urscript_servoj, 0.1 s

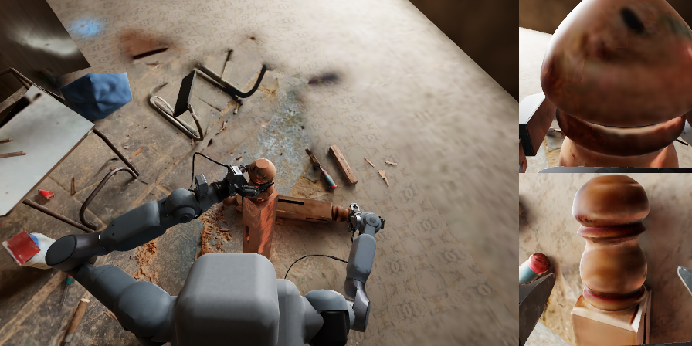R joints -59 63 49 76 113 -15 63, 463 -526 127, 41 -6 -91, -90 12 -41, 101. L joints -1 -30 32 -130 -94 18 -7, 430 -72 672, 45 -88 -14, -86 -47 19, 89. Camera 17 -46 1462, 47 0 -88, 0 -100 1
servoj([-1.0372, 1.0961, 0.8498, 1.3315, 1.9806, -0.2644, 1.1003]) # right
rq_move(0) # right
servoj([-0.0093, -0.5190, 0.5544, -2.2706, -1.6352, 0.3209, -0.1256]) # left
rq_move(31) # left

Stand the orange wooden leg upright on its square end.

servoj([0.0338, -0.4440, 0.5216, -2.2473, -1.5716, 0.2818, 0.1241]) # left
rq_move(135) # left
